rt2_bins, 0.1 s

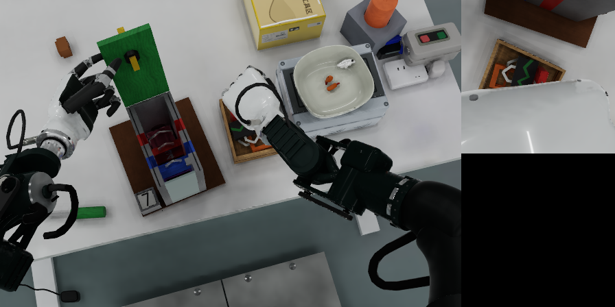R 533 -141 104, 15 17 -97, 89 41 21, 34, tips -27 122 160, -32 177 178, -33 125 126, -53 131 115, -72 137 105. L 586 62 309, 55 -78 28, 69 24 -69, 44, tips 29 111 194, 30 190 204, 39 130 153, 60 135 147, 81 139 140. Camera 155 -14 1118, 28 -7 -96, -25 -97 0

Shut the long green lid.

0 124 130 132 125 127 142 149 128 128 128 128 128 128 128 128 128 128 128 128 128 128 128 119 127 127 126 115 132 143 128 128 128 128 128 128 128 128 128 128 128 128 128 128 128
